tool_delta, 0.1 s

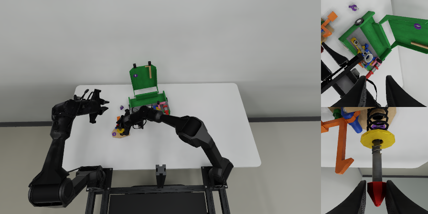R -228 864 380, -77 63 -4, 5 0 -100, 21. L -254 674 399, 33 77 54, 23 -63 74, 19. Camera 991, 1 87 50, 100 -1 0

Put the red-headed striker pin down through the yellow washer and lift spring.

R513501508500502501479 L500500500500500500499
